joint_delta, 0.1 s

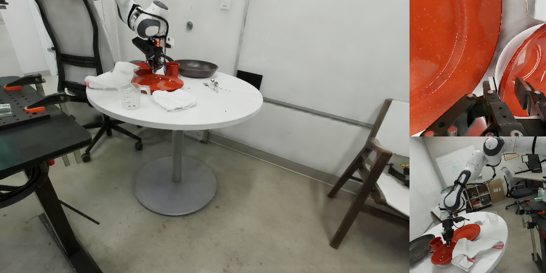R joints -13 66 28 -78 -3 150 -1, 749 171 57, 14 39 -91, -4 92 39, 29. Camera 16 -769 350, 69 50 -52, 63 -77 10

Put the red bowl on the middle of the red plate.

R501503500501500510501499
